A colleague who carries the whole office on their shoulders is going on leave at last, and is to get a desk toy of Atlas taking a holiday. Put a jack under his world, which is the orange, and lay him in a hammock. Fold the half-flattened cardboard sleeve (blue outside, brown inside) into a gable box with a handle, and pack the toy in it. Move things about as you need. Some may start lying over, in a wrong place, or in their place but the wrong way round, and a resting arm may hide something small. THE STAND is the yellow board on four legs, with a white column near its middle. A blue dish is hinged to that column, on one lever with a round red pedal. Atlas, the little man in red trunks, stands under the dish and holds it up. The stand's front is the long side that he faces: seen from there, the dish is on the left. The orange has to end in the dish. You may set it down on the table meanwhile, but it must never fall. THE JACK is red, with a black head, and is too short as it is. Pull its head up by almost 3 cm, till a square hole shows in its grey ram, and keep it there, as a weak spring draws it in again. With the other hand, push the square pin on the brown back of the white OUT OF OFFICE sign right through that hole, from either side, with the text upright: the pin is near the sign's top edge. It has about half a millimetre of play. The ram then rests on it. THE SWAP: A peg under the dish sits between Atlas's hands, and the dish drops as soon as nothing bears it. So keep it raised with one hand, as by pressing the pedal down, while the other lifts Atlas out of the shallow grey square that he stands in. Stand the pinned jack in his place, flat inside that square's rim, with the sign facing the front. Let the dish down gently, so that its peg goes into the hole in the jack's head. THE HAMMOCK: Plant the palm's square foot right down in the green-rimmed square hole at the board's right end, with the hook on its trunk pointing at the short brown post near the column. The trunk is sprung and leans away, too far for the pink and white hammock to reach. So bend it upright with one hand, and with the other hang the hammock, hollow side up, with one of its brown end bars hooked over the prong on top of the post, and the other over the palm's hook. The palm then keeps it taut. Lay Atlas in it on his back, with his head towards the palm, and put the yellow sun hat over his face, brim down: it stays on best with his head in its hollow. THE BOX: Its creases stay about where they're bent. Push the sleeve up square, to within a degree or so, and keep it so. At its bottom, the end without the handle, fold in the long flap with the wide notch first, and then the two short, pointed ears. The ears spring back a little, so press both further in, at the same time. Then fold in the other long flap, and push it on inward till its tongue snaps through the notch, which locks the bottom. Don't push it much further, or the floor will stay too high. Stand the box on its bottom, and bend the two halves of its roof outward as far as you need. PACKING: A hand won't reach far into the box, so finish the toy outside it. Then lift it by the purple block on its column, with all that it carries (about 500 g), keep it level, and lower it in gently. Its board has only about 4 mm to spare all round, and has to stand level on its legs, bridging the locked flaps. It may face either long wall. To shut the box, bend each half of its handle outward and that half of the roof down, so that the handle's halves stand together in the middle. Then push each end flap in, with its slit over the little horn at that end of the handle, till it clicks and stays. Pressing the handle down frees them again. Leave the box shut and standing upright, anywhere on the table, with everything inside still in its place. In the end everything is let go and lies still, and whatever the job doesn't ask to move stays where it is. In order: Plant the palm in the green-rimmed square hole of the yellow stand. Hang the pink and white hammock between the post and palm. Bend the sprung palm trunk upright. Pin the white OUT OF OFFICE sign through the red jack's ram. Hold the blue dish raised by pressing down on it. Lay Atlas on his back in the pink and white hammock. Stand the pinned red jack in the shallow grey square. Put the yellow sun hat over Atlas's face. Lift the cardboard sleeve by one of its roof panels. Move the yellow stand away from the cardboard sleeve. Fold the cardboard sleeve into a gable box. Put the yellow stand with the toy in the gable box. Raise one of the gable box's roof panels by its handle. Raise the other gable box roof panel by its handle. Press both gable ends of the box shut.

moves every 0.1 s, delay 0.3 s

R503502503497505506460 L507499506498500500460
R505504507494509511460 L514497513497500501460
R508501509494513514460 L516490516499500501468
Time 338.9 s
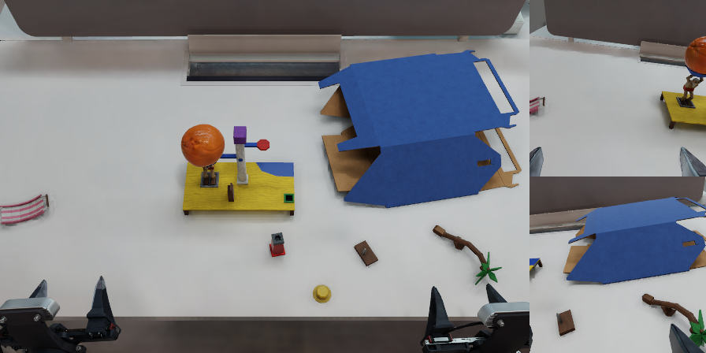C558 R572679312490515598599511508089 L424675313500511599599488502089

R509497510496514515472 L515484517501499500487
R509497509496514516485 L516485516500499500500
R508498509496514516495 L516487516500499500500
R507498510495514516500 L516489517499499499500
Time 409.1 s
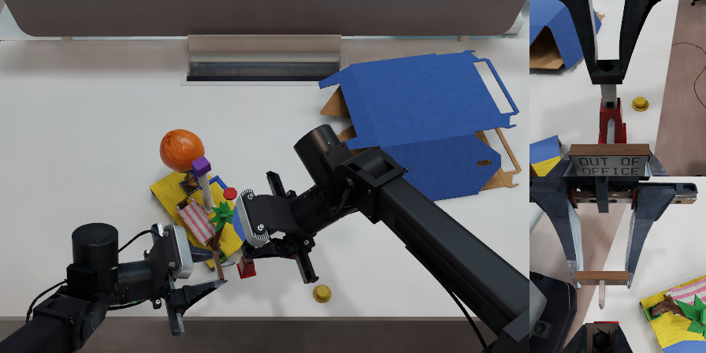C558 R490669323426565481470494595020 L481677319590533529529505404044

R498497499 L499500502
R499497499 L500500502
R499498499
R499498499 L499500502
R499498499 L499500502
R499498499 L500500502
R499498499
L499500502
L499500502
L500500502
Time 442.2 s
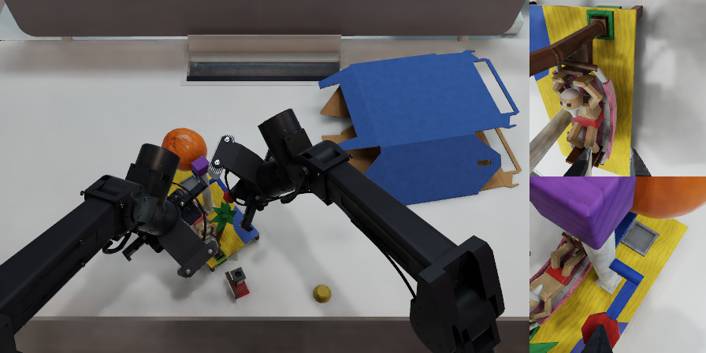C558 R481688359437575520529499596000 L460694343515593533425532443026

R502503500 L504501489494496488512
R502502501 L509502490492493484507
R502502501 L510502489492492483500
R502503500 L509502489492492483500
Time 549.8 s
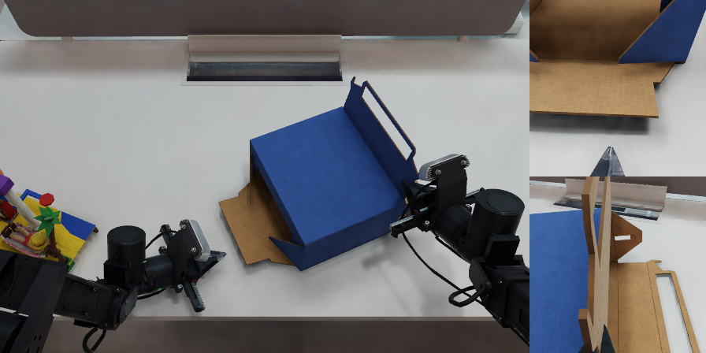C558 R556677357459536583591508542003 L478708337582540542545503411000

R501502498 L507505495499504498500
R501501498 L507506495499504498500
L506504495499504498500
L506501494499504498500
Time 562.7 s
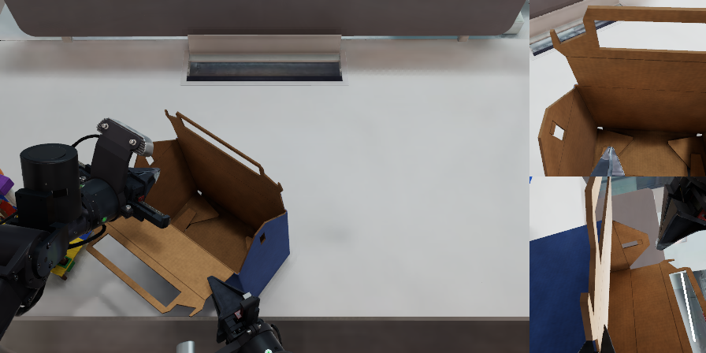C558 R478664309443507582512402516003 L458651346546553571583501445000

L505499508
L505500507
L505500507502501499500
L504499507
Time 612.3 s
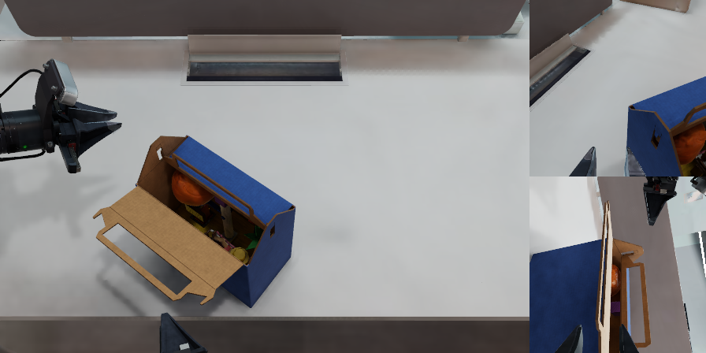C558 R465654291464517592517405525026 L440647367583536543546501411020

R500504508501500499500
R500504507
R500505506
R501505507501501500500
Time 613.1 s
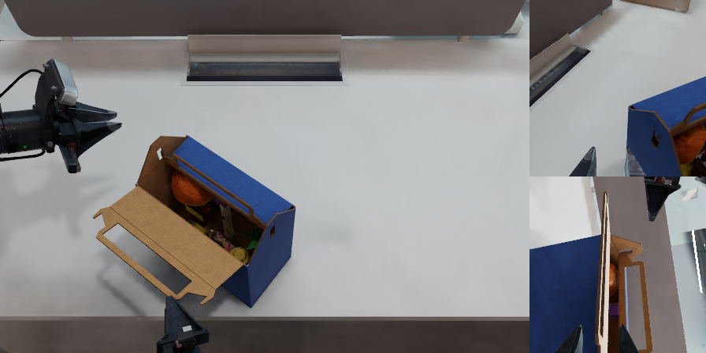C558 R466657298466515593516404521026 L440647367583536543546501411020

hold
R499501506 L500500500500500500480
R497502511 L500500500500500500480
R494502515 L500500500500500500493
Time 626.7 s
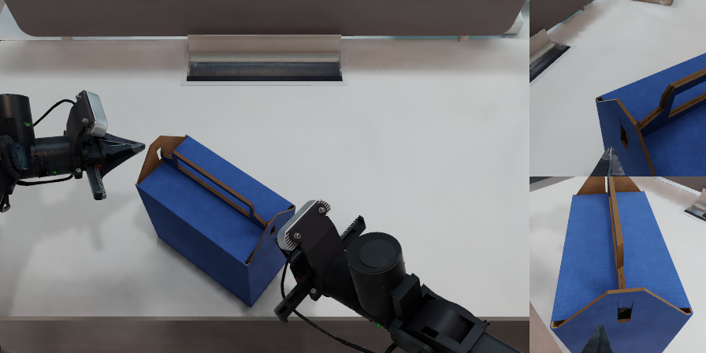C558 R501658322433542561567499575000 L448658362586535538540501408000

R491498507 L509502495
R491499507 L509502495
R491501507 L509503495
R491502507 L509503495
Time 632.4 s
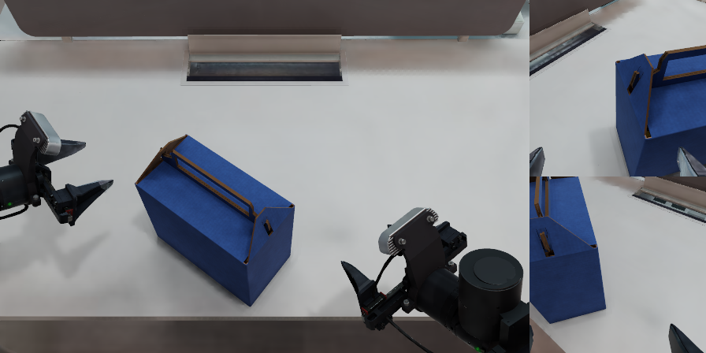C558 R532653318445544571579500562088 L433654352573539557562499421087

hold
hold
hold
hold
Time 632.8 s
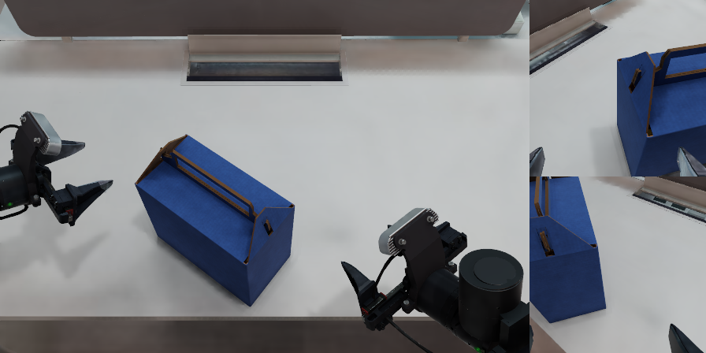C558 R532653318445544571579500562088 L433654352572540557562499422087

hold
hold
hold
hold
hold
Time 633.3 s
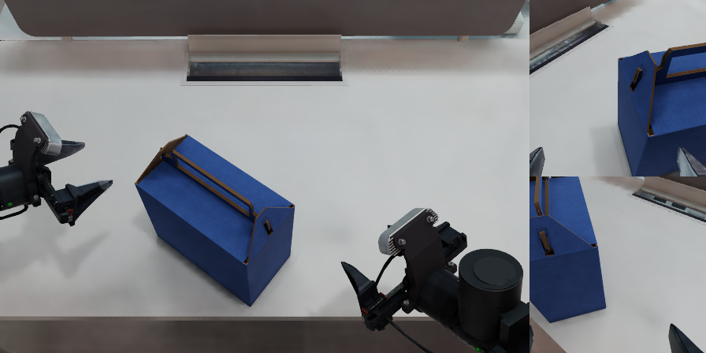C558 R532653318445544571579500562088 L433654352572540557563499422087

hold
hold
hold
hold
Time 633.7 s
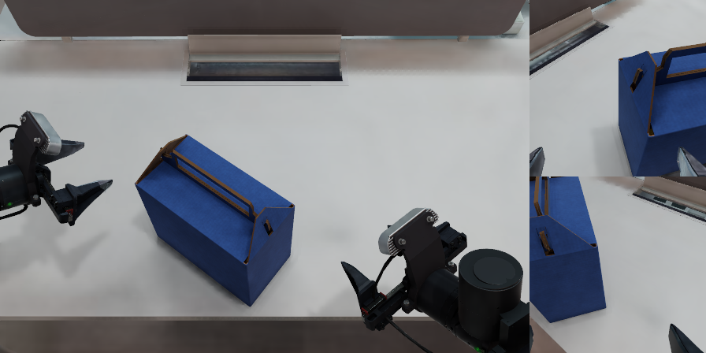C558 R532653318445544571579500562088 L433654352571540557563499422087

done
